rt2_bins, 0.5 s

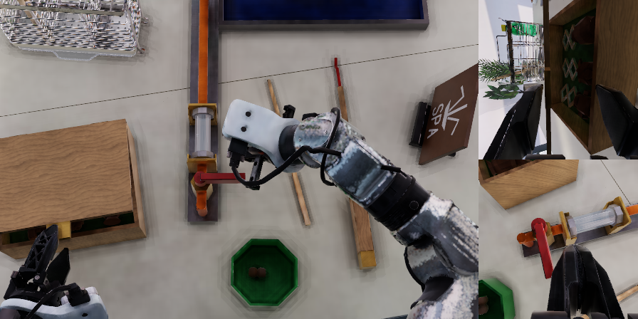R 359 -32 108, 29 64 -71, 91 -41 1, 0. L 268 209 110, 87 -32 -38, -40 -1 -91, 48. Camera 72 8 930, 32 -5 -95, -16 -99 0

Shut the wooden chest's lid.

0 128 128 128 128 128 128 255 124 128 106 128 122 128 107
